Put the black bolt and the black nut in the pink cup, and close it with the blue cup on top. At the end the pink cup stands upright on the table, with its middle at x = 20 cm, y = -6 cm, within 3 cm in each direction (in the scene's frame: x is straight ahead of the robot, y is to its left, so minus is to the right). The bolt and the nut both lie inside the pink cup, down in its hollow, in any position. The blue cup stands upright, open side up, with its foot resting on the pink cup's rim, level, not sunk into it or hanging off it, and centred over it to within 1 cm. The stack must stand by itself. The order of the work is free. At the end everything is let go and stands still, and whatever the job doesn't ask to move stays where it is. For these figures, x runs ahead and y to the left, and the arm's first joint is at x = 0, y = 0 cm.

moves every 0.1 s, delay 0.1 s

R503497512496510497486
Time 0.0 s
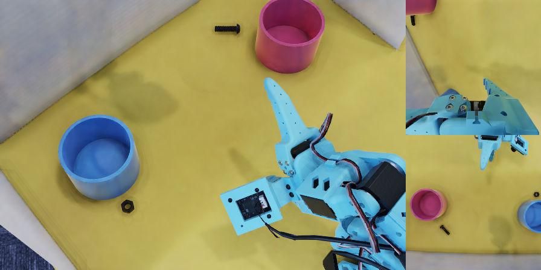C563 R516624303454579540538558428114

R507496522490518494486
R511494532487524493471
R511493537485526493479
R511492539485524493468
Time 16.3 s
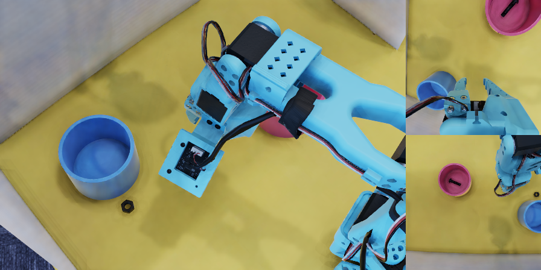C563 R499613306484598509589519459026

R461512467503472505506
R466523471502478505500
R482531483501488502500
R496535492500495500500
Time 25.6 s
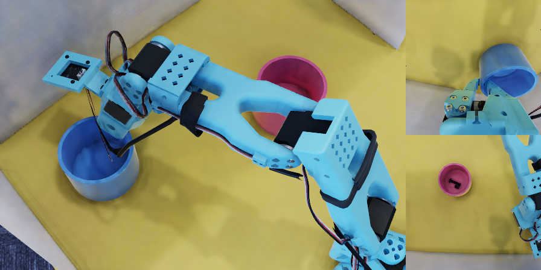C563 R477623317466593517455500411005

R498500498
R502488499
R507475500500502501496
R524476502500508501496
R539475508501514503496
R548482509500517502496
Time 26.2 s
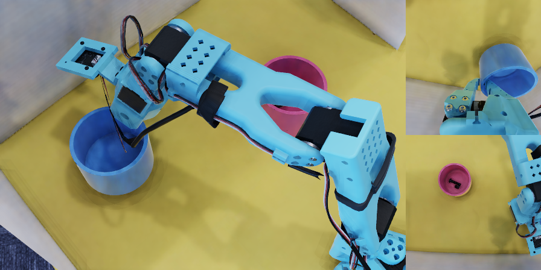C563 R484617317470594518449500414005

R546483508501518503496
R547483508501520502496
R547483508501521502496
R548484508502524502496
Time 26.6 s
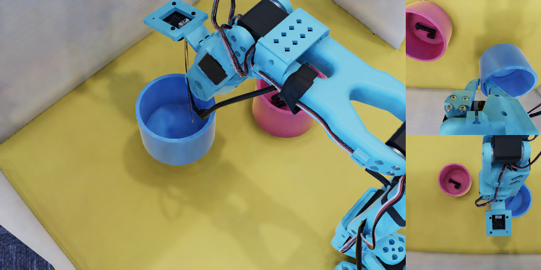C563 R504610321474593526427499432005

R548486508502526502496
R550490507501529501496
R550494507502530501496
R544497506502527501496
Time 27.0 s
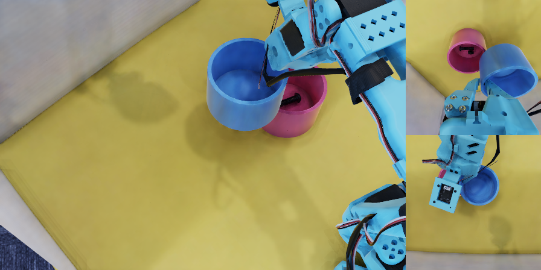C563 R526606325486593535406499466005

R537498505502524501496
R520498503501513501496
R505497502502504500496
R500498501
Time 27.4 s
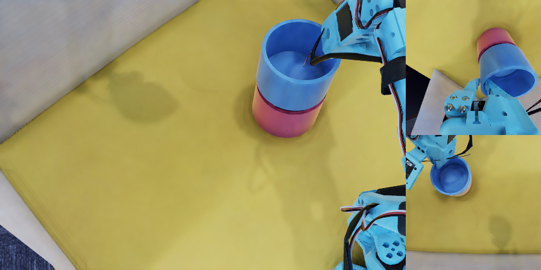C563 R538606327496592538400499492005

hold
hold
hold
R500498500
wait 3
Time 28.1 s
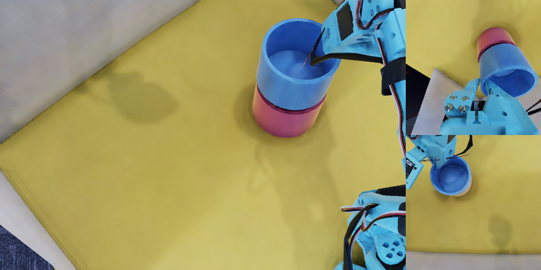C563 R538606327495592539400499491005

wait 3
R500504503499498499496
R500507506498496498496
R500509503498497498496
R501508501
